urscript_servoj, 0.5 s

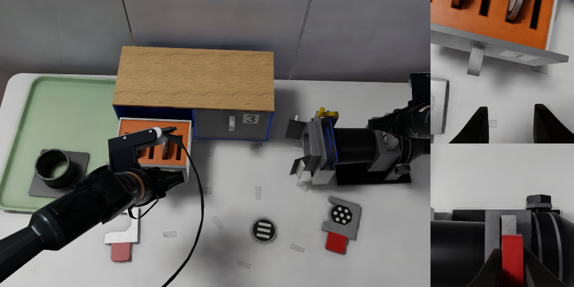R joints -13 97 -73 11 40 -23, 427 -363 183, 48 5 -88, 8 -100 -1, 11. L joints -40 82 -53 15 43 -63, 275 123 189, 42 -14 -90, 18 -96 23, 29. Camera -17 -7 956, 44 1 -90, 3 -100 0
servoj([-0.2286, 1.6993, -1.2720, 0.1977, 0.7023, -0.4006]) # right
rq_move(227) # right
servoj([-0.6936, 1.4241, -0.9266, 0.2702, 0.7457, -1.1018]) # left
rq_move(180) # left

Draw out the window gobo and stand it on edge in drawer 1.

servoj([-0.2180, 1.6301, -1.5100, 0.1556, 0.9888, -0.3416]) # right
rq_move(255) # right
servoj([-0.5165, 1.3574, -1.1747, -0.4536, 1.0092, -1.1709]) # left
rq_move(179) # left
